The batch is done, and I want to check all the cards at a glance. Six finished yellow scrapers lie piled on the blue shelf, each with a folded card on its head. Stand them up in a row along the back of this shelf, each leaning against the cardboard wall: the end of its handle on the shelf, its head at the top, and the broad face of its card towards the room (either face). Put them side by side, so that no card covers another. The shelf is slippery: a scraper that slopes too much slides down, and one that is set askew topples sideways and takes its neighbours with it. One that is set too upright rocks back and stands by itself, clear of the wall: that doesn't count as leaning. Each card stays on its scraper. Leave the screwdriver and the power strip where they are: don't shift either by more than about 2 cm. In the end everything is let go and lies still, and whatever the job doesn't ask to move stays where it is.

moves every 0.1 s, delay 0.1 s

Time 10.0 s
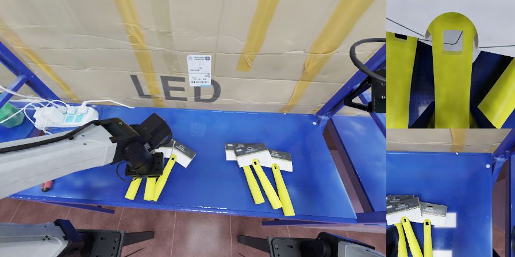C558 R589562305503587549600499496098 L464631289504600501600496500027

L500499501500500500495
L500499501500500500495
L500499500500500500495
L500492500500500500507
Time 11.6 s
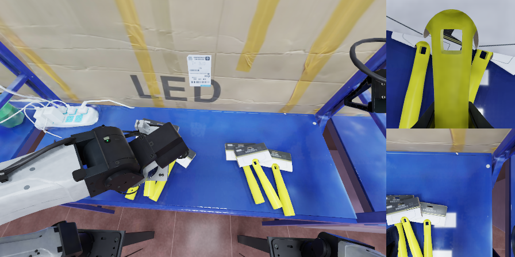C558 R589562305503587549600499496098 L469610291494591542600508496024

L510482536534497497500
L512480536534498496500
L514477536534499496500
L514476534533499496500
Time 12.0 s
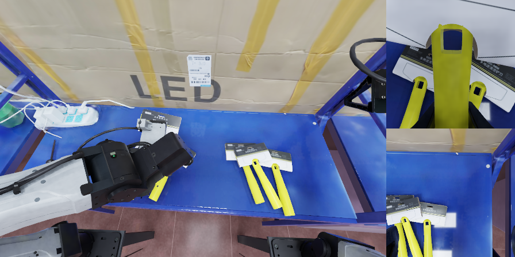C558 R589562305503587549600499496098 L471609299495577564600508498024

L514475532532499496500
L513476529530499496500
L512478527527499496500
L511479524525499497500
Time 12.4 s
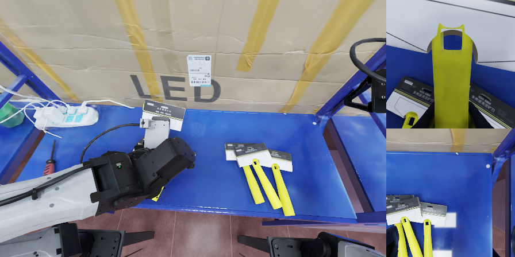C558 R589562305503587549600499496098 L475607306498559580600506498024

L511481523523499497500
L509482522522499497500
L509482521521498497500
L508482521520498496500
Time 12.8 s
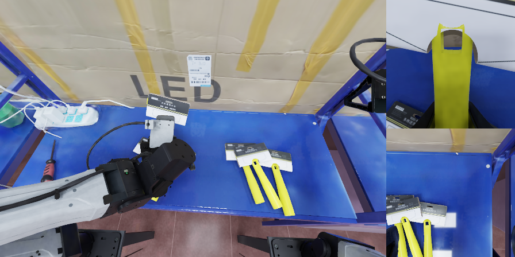C558 R589562305503587549600499496098 L478606311500545589600507496024

L507481522519497496500
L505482523518497495500
L506482523517498495500
L506484526516498495500
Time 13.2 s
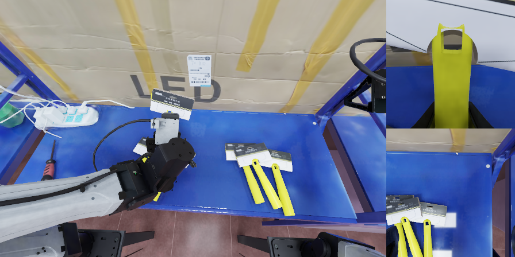C558 R589562305503587549600499496098 L480605317501533594600507496024

L507484528516498495500
L508486533514498495500
L510486537513499494500
L513485542511500493500
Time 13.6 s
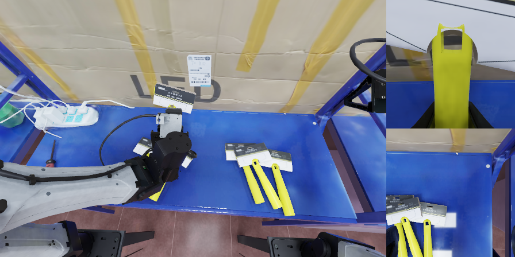C558 R589562305503587549600499496098 L481606324500525597600509498024

L516483544510501492500
L516485543509502493500
L516488542508503494500
L515492541507503494500
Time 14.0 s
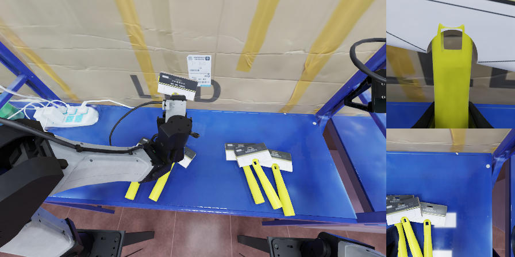C558 R589562305503587549600499496098 L484607339498520598600508500024

L515493539507503495500
L512491528507502495500
L511494521505502495500
L510497517504502495500
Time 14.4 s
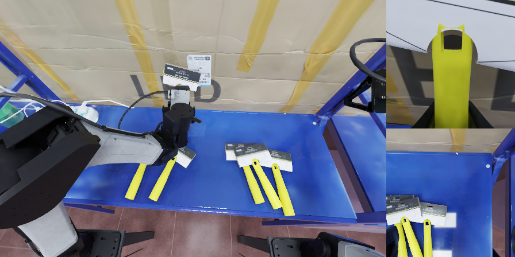C558 R589562305503587549600499496098 L486609350499519598600507500024

L508496514504502495500
L505501511503501496500
L505502508503501496500
L505499507503501495500
